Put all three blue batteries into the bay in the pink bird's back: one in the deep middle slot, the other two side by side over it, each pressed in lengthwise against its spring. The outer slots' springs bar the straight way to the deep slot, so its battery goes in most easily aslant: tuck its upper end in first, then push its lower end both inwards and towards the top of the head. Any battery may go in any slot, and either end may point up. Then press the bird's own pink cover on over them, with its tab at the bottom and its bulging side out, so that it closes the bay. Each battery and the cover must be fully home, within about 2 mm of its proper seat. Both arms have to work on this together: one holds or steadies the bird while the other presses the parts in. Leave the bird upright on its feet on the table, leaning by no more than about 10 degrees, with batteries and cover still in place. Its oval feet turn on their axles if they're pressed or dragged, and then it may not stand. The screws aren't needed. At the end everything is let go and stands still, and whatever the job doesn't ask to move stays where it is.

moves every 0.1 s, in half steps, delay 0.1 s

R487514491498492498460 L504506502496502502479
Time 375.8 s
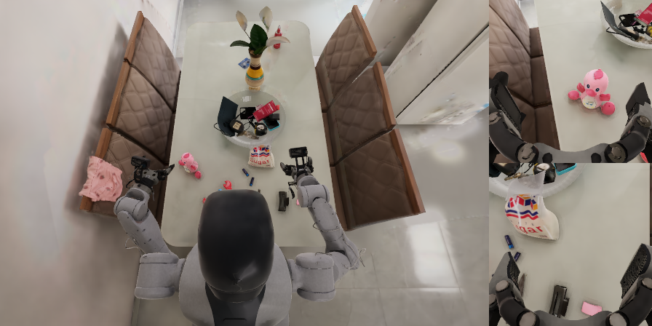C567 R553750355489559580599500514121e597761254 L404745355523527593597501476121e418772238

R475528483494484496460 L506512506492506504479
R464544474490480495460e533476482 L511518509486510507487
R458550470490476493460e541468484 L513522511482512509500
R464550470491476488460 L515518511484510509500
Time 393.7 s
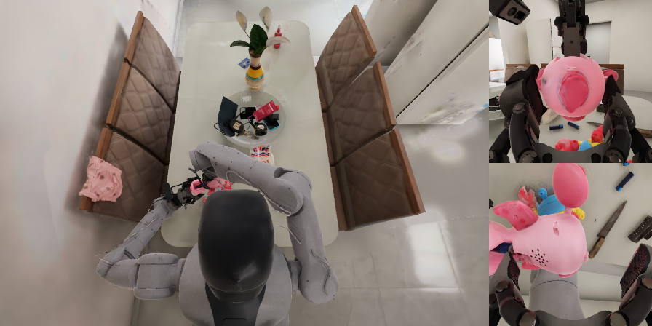C567 R470752334507600502594493533120e531667295 L450753326580448531537500407067e376747242

R492506498
R490506497
R488506495
R486506493
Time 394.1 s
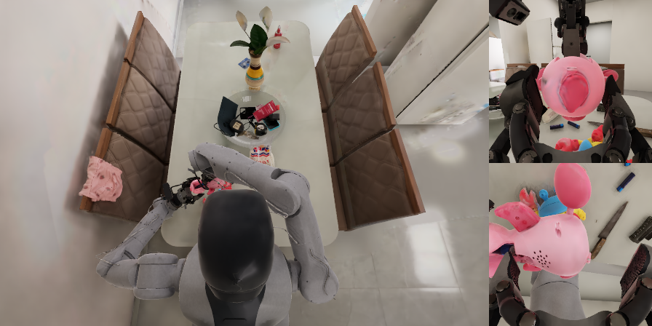C567 R469753334507600503594492532120e529667295 L449753326580448531537500407067e376747242

R486504493
R490504493 L502498498
R492504492 L502498498
R494502492
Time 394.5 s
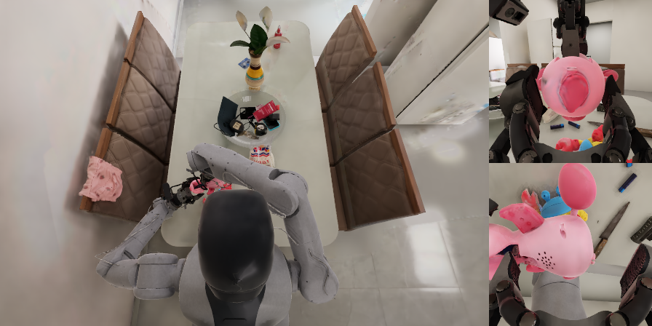C567 R468753334507600503594492532120e529668295 L449753326580448531537500407067e376747242

R494502492
R494502494
R494502494
R494502492
R496502492
R500502494
R504500496
R504498496
R506494498
R508492500
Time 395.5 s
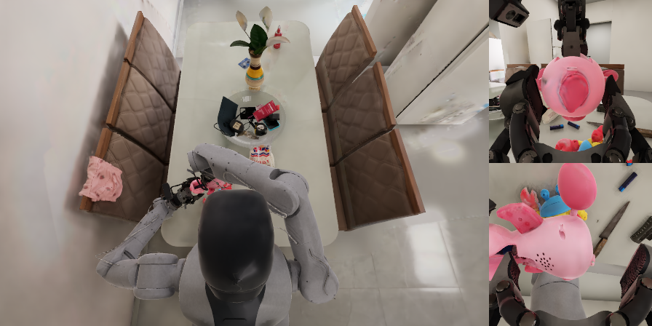C567 R469753334507600503594492533120e529667295 L449753326580448531537501407067e376747242

R506492500
R500490498
R496488494
R494490496
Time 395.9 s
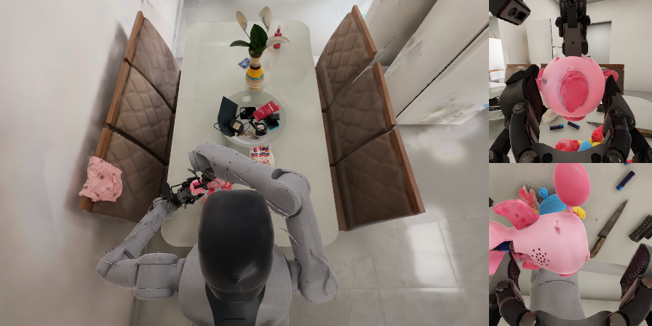C567 R469752334507600502594492533120e530666294 L450753326580448531537501407067e376747242

R492498496
R488504497
R488504495
R490508495
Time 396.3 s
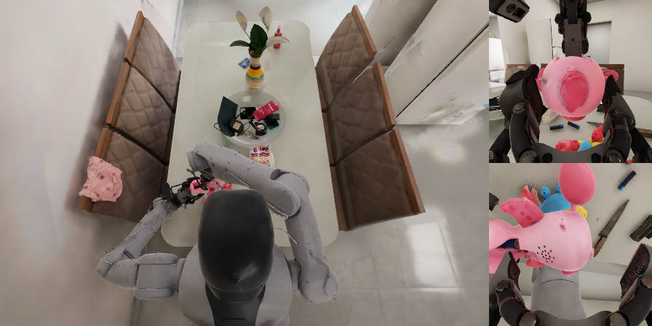C567 R468752333507600503594492533120e529667294 L449753326580448531537501407067e376747242

R492510496
R492512496
R492512496
R492512496
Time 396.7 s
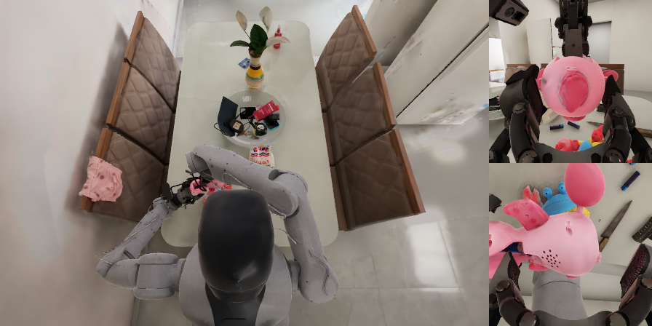C567 R467754333507600503594492533120e528668295 L449753326580448531537501407067e376747242

R494512498
R494512498
R494514496
R496512496
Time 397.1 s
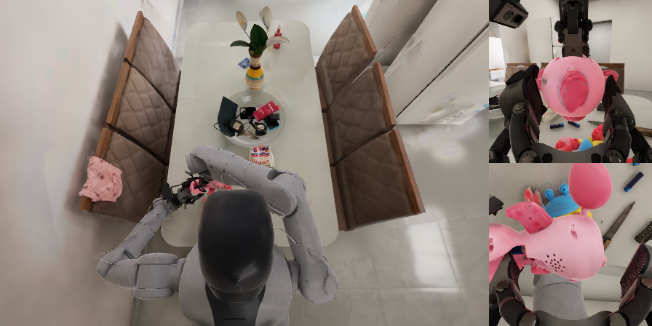C567 R466756332507600503594493533120e527669295 L450753326580448531537500407067e376747242

R498506498
hold
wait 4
R500490500
R502478500
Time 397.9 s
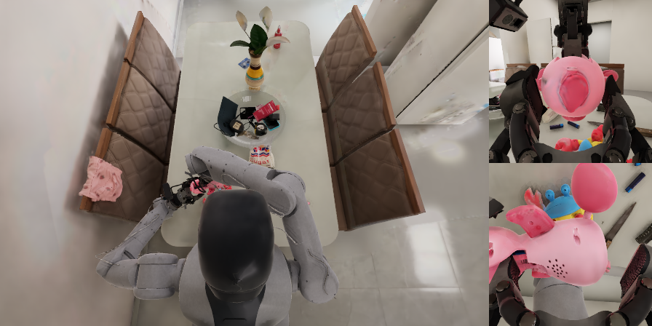C567 R466756332507600502594493533120e527669295 L450753326580448531536500407067e376747242

R508452504
R513430509500500502500
R533418518502504504460
R551418521504506504460
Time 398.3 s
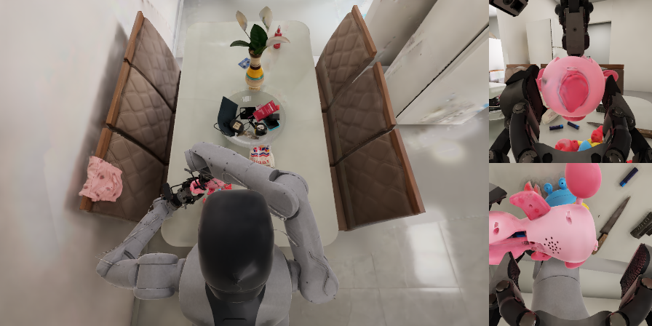C567 R469745333507600502594493533108e531664292 L450753326580448531536500407067e376747242

R563436516506508506460
R567454512506510506460
R567464508506510506460
R563492508512516507469
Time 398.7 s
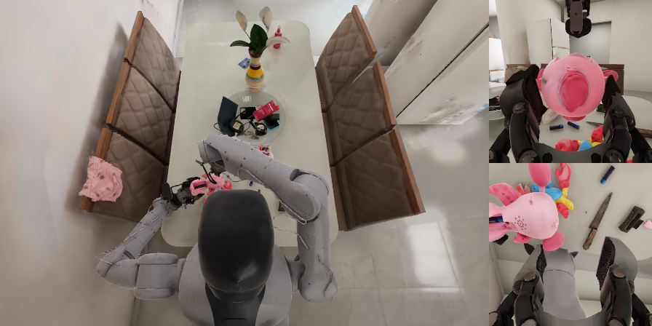C567 R482735336504600506596495526046e543657290 L450753326580448531537500407067e376747242

R562520506515520509485
R540520498506510506495e539484486
R522534497506510504500e518490491
R520554505514514501500
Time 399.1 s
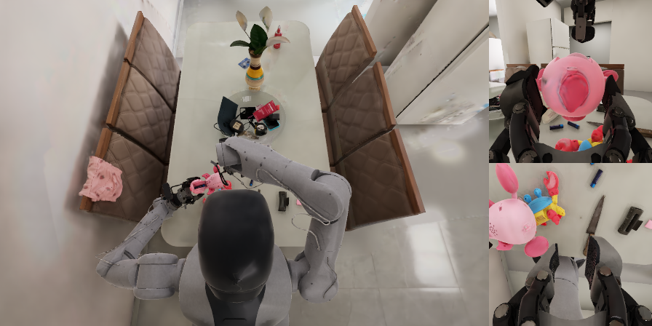C567 R490739338500599515599498515031e554655289 L450753326580448531537500407067e376747242

R524572497512516503500
R514546493504508504500
R512546493504508504500e504502502
R514558501512514505500e500504504
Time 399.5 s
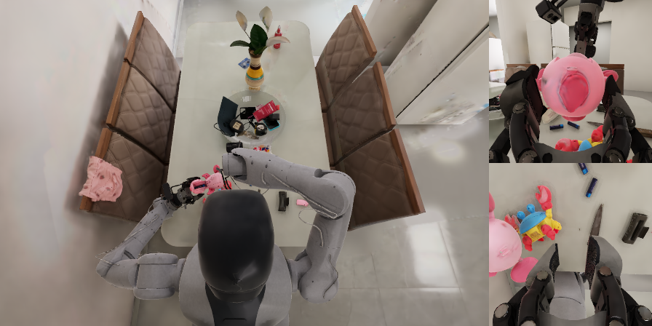C567 R492751338498598522600501506031e558658292 L450753326580448531537500407067e376747242

R526572499512516501500
R516550495506508502500
R516550495506510502500
R516560501510514503500e478502503
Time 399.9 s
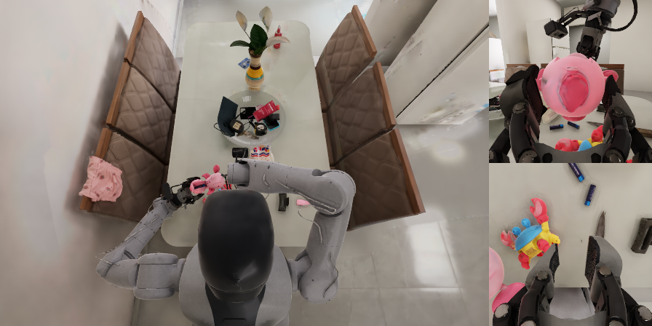C567 R496762339499595531600503496031e558660294 L450753326580448531537500407067e376747242

R522576495510516503500e466500504
R520548499510510499500
R518548497508508500500
R516560501510512503500e475520515
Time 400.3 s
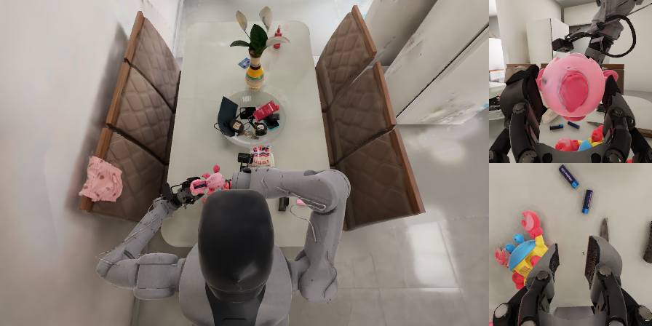C567 R499773340499592538599506487031e554662296 L450753326580448531537500407067e376747242

R520576493510516503500e473532524
R516552495506510500500
R514548491504508500500
R510544499508510504500
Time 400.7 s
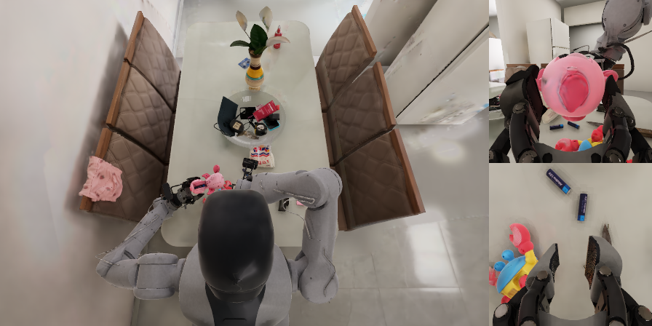C567 R502784340501589545597510478031e551668300 L450753326580448531537500407067e376747242

R512548493506508502500
R510540495504506500500
R508532496504506500500
R506522500
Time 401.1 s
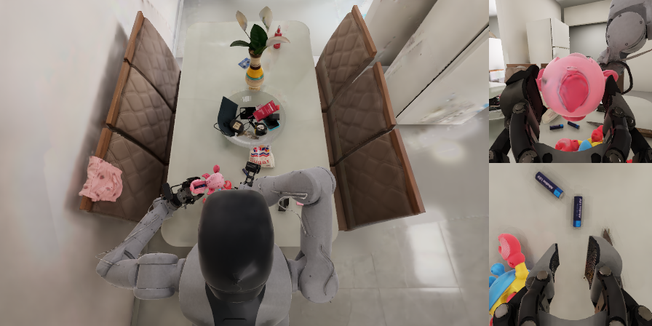C567 R504792340503587549596512473031e549673303 L450753326580448531537500407067e376747242

R504516500502502502500e505518510
R502514502504504502500e507518510
R502514500
R500512498500502502500
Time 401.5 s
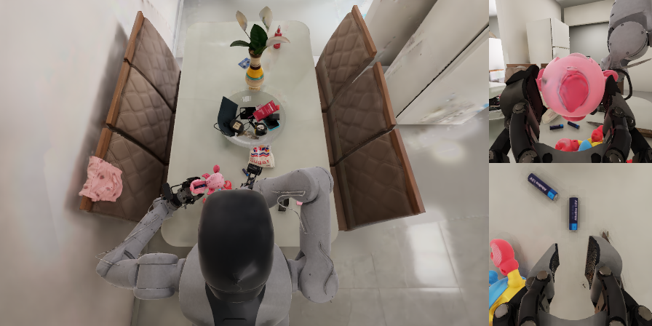C567 R505795339503587550595513472031e549676304 L450753326580448531537500407067e376747242

R502510502502504502500
R504512504
R502510502
hold
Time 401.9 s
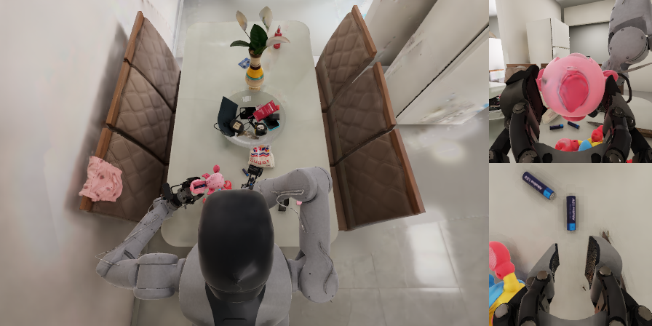C567 R506798339504586550594514470031e549678305 L450753326580448531537500407067e376747242

hold
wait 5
R498506504
R498514506
R499530512
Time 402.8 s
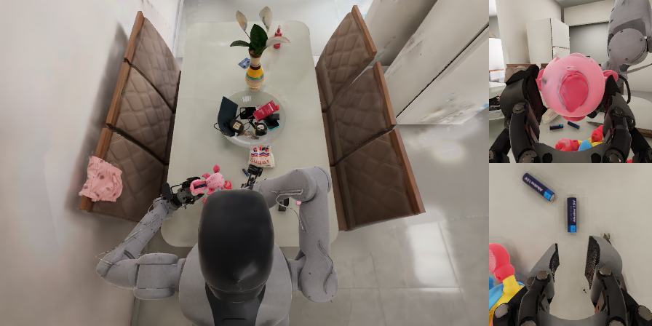C567 R505799341503586551594514470031e548680306 L450753326580448531537500407067e376747242

R499542516502500500500
R499544516
R501542514
R501530514
